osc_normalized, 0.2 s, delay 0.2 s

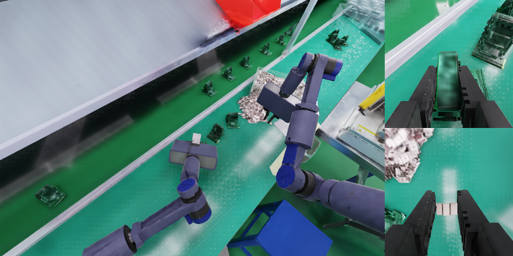R 642 -432 83, 1 -1 -100, -82 -57 0, 15. L 571 -113 74, 78 -24 -58, -29 -96 0, 14. Base. Head -8 55. Camera 219 -11 678, 56 -13 -82, -14 -99 6

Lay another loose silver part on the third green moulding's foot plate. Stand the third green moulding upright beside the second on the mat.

[0.000, 0.000, 0.000, 0.000, 0.000, 0.000, 0.80, -0.016, -0.006, -0.066, 0.002, 0.002, -0.002, 0.93, 0.000, 0.000, 0.000, 0.000, 0.000]
